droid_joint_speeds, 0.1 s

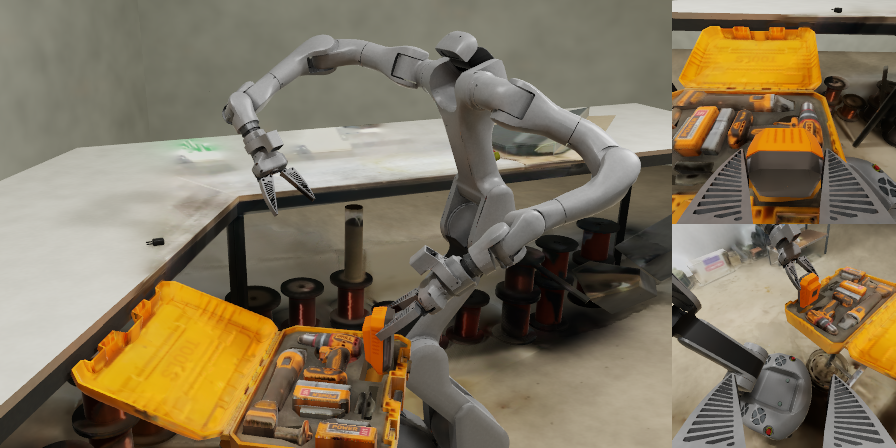R joints 38 -53 -133 -84 57 10 74, 431 -132 1126, -32 59 -74, 94 33 -14, 118. L joints 132 40 -36 -126 -32 23 -30, 354 341 972, 66 -37 -65, -48 -88 1, 100. Camera 962 1690 1760, -32 -88 -34, -94 34 0

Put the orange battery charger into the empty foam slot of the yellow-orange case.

[0.00, 0.00, 0.00, 0.00, 0.00, 0.00, 0.00, 0.00, -0.15, 0.01, 0.27, 0.28, 0.14, -0.21, 0.02, 0.34]
